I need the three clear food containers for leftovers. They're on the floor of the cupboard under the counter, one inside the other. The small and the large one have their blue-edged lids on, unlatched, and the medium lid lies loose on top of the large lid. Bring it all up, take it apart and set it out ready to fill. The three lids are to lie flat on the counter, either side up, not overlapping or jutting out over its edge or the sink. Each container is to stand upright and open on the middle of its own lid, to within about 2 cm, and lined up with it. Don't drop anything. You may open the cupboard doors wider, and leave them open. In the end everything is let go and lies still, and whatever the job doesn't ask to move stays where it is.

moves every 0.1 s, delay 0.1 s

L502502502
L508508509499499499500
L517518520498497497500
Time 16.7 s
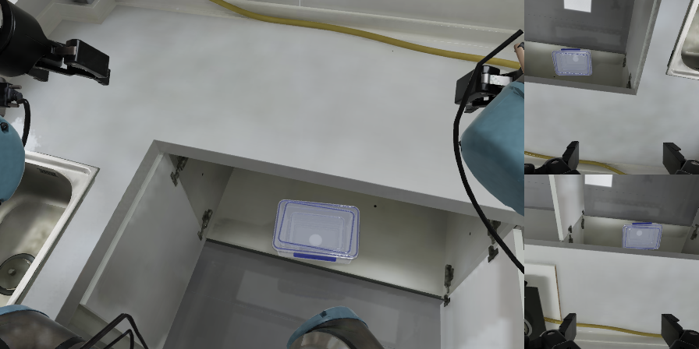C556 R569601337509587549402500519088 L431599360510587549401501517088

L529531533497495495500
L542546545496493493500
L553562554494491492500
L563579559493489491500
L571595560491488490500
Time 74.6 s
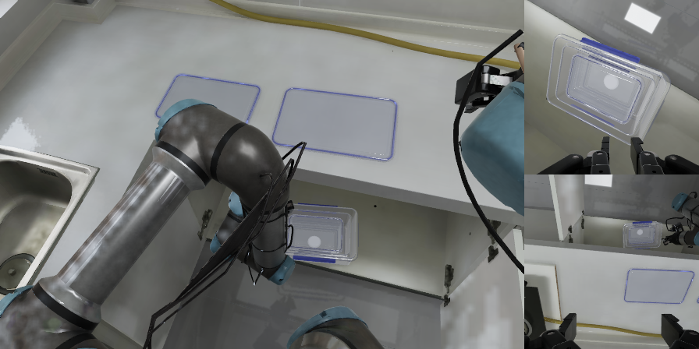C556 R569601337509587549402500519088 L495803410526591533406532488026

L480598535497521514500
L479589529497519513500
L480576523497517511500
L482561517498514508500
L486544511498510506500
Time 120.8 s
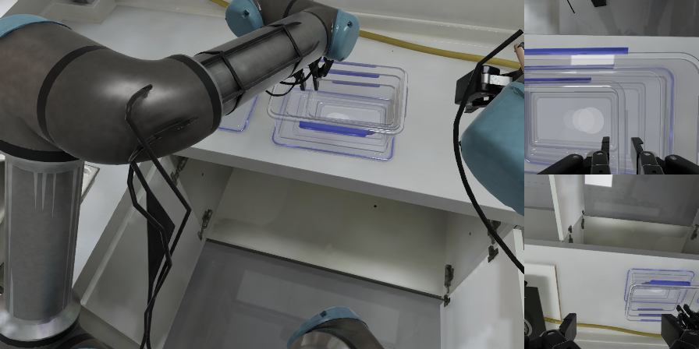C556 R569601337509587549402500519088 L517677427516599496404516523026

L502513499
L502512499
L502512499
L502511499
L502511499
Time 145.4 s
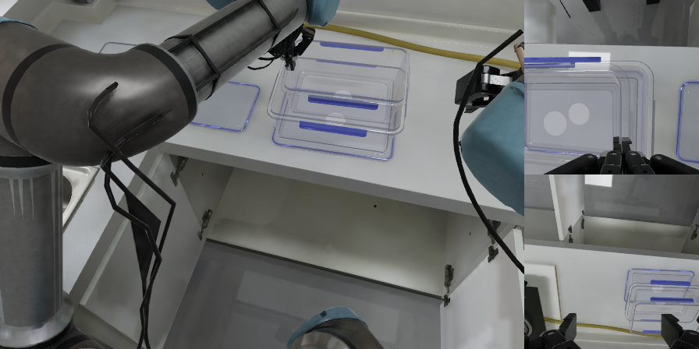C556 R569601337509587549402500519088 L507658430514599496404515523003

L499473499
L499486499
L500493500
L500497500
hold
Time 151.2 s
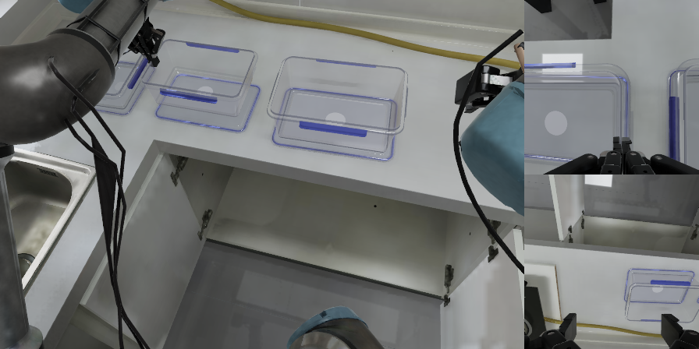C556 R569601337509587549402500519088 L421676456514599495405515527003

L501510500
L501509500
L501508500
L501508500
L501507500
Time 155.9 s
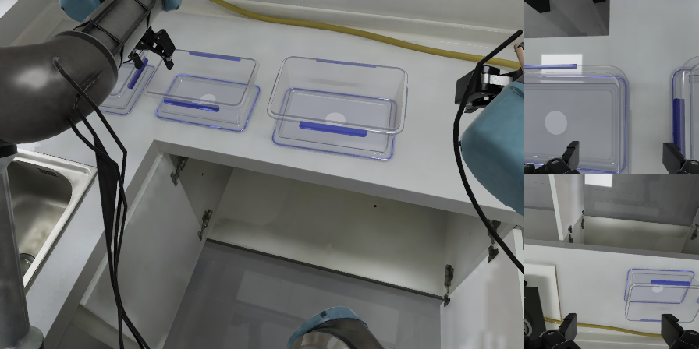C556 R569601337509587549402500519088 L421680455514599494405515527087

L488418475
L487417468
L490436473
L490436470
L490435468
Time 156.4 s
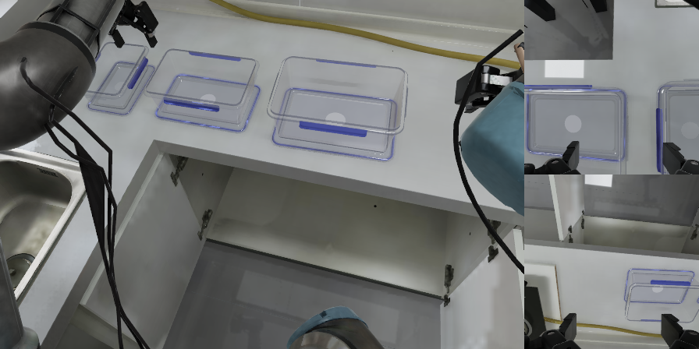C556 R569601337509587549402500519088 L417656448515599494405516527087

L492449475
L494462482
L496477489
L498487494
L499492497
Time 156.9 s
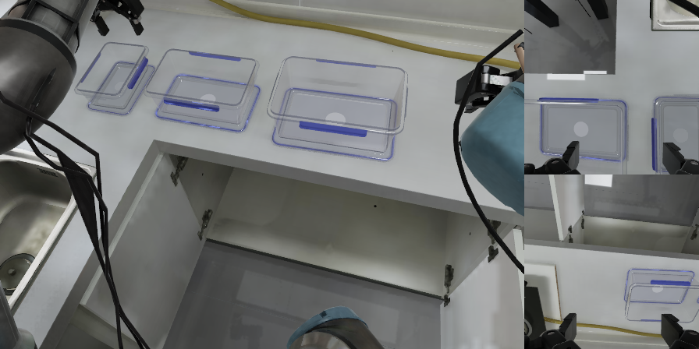C556 R569601337509587549402500519088 L415644442515599494405516527087

L500495499
L500496499
L500497500
L500497500
L500497500
L500497500
L500498500
L500498499
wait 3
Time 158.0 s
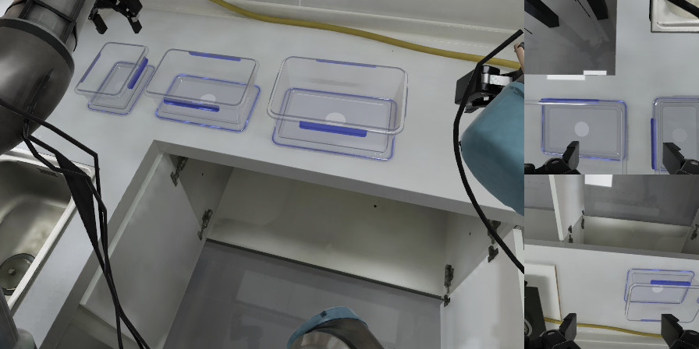C556 R569601337509587549402500519088 L415643442515599495405515527087

hold
hold
hold
hold
hold
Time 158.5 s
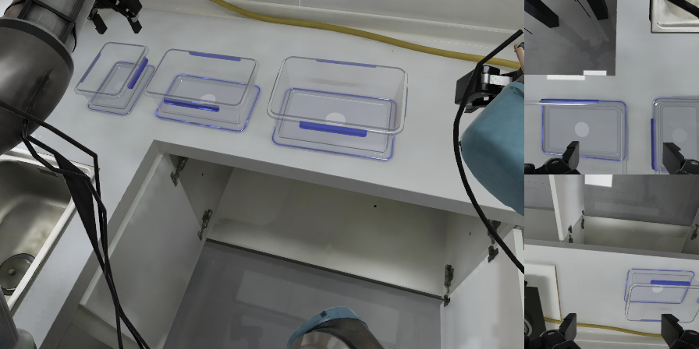C556 R569601337509587549402500519088 L415643442514599495405515527087

hold
hold
hold
hold
hold
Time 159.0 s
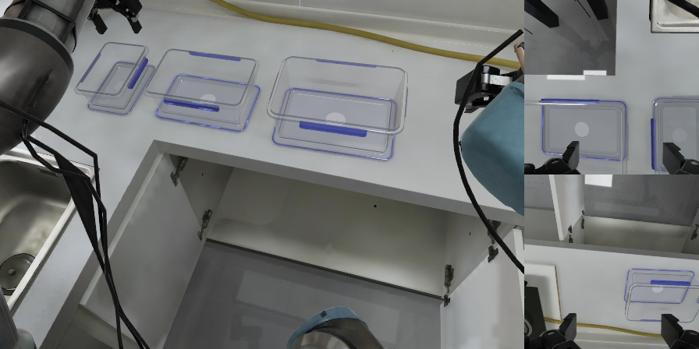C556 R569601337509587549402500519088 L415643442514599495405515527087

hold
hold
hold
hold
hold
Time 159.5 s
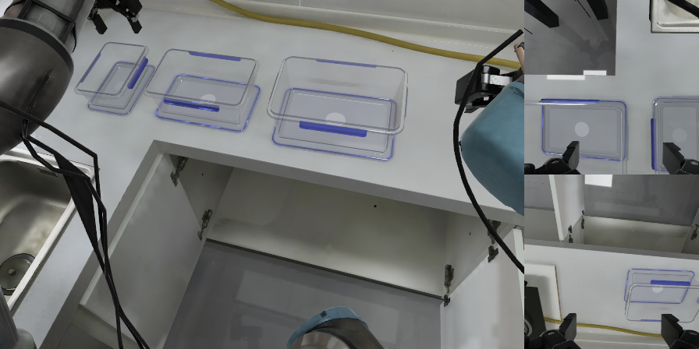C556 R569601337509587549402500519088 L415643442514599495405515527087

done
